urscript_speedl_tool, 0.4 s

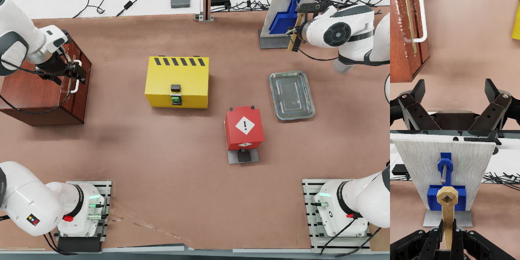R 404 835 736, 2 71 71, 100 -2 -1, 18. L -483 734 438, 0 100 0, 100 0 0, 88. Camera 1038, -4 95 32, 100 5 0

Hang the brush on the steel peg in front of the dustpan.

speedl(in_tool([0.000, 0.002, -0.001, 0.00, 0.00, 0.01]), a=5) # right
rq_move(255) # right
speedl(in_tool([0.000, 0.000, 0.000, 0.00, 0.00, 0.00]), a=5) # left
rq_move(1) # left
